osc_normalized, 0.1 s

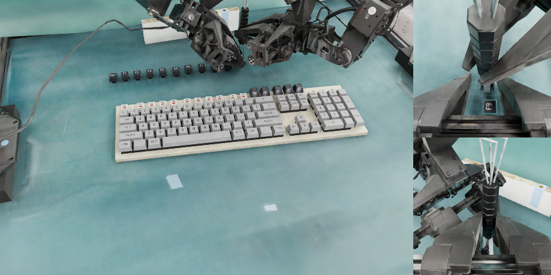R 159 -49 95, 77 62 -13, 63 -78 -1, 11. L 160 -49 27, -5 -75 -66, -100 7 0, 26. Camera -447 179 487, 65 -17 -74, -24 -97 1

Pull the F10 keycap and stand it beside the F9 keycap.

[0.000, 0.000, 0.000, 0.000, 0.000, 0.000, 1.00, 0.002, 0.001, -0.003, -0.001, 0.000, -0.012, 0.80]
